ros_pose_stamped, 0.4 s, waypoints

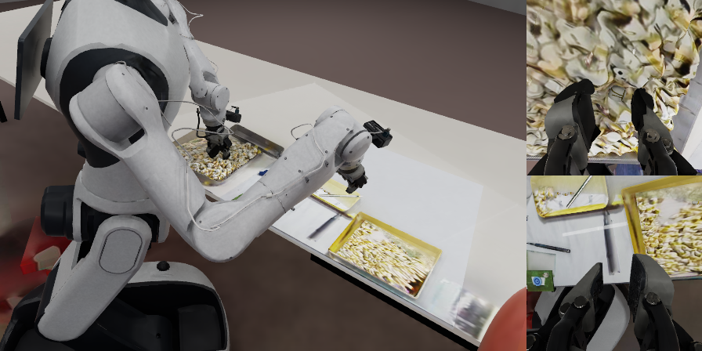R 506 -139 211, 34 46 -82, 48 -83 -27, 23. L 216 317 35, 11 15 -98, 76 -65 -2, 31. Camera 133 -999 858, 14 81 -57, 99 -17 0
right_pose: {position: {x: 0.5063, y: -0.1390, z: 0.2111}, orientation: {x: -0.930, y: -0.210, z: -0.227, w: 0.197}}
right_gripper: {position: 0.0235}
left_pose: {position: {x: 0.2165, y: 0.3173, z: 0.0350}, orientation: {x: -0.906, y: -0.413, z: -0.082, w: 0.048}}
left_gripper: {position: 0.0311}

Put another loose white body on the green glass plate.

right_pose: {position: {x: 0.5064, y: -0.1393, z: 0.2112}, orientation: {x: -0.930, y: -0.209, z: -0.227, w: 0.198}}
left_pose: {position: {x: 0.2105, y: 0.3219, z: 0.0327}, orientation: {x: -0.903, y: -0.408, z: -0.113, w: 0.073}}
left_gripper: {position: 0.0160}
